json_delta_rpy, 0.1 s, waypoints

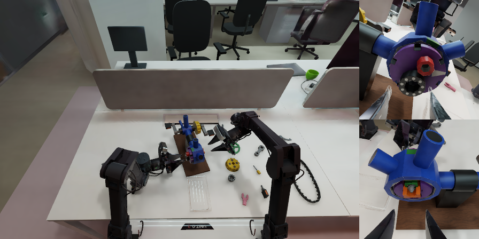R 353 -90 171, -21 83 -52, 97 26 1, 35. L 318 56 124, 27 -96 0, -85 -24 46, 44. Camera -120 72 890, 67 0 -74, -1 -100 0

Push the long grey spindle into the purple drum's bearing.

{"right": {"position": {"x": -0.3, "y": -0.1, "z": -0.1}, "rotation": {"roll": 0.2, "pitch": 0.0, "yaw": -0.1}, "grip": 0.41}, "left": {"position": {"x": -4.1, "y": 9.9, "z": 2.1}, "rotation": {"roll": 0.3, "pitch": -0.4, "yaw": -0.4}, "grip": 0.51}}
